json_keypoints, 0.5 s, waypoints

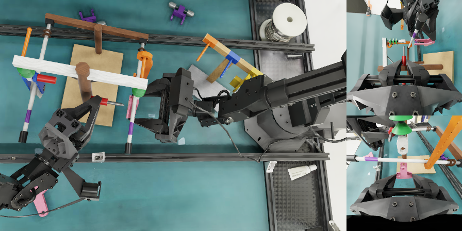R 0 -78 78, 12 88 -47, 99 -14 -2, 53. L -21 12 172, 78 -62 -9, -10 2 -99, 12. Camera -171 -3 758, 22 -22 -95, -3 -97 22
{"right": {"points": [-13.8, -182.5, 134.0, -35.8, -72.3, 78.2, 36.5, -82.7, 77.1]}, "left": {"points": [-114.3, 86.6, 182.8, -22.6, 12.5, 155.6, -19.2, 11.8, 187.5]}}

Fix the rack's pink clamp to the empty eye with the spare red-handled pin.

{"right": {"points": [-11.3, -182.4, 140.2, -27.4, -73.0, 84.6, 32.6, -81.4, 83.7]}, "left": {"points": [-103.8, 82.7, 182.1, -11.8, 8.0, 160.9, -9.7, 7.6, 180.8]}}
